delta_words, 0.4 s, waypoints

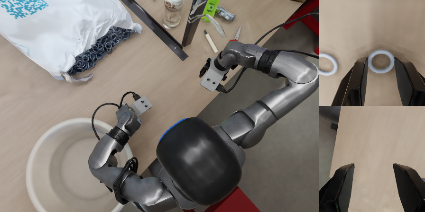R 165 790 216, -25 94 -22, -84 -10 53, 41. L -101 911 93, 6 100 4, 63 0 -77, 28. Camera 923, 0 99 15, 100 0 0

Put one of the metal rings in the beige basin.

R right 0 tipaway 0 open 1 L right 5 up 32 away 3 tipnear 1 close 28
